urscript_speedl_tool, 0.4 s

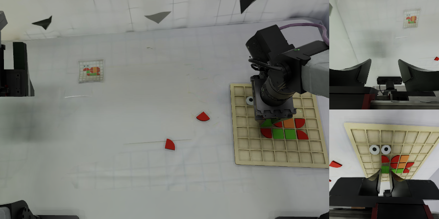R 231 650 248, 11 98 17, 99 -11 -1, 24. L -336 534 271, 1 91 42, 100 0 -2, 87. Camera 682, -2 92 39, 100 2 0

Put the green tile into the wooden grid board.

speedl(in_tool([0.000, 0.000, -0.001, 0.01, 0.00, 0.00]), a=5) # right
rq_move(192) # right
speedl(in_tool([0.000, 0.000, 0.000, 0.00, 0.00, 0.00]), a=5) # left
rq_move(0) # left
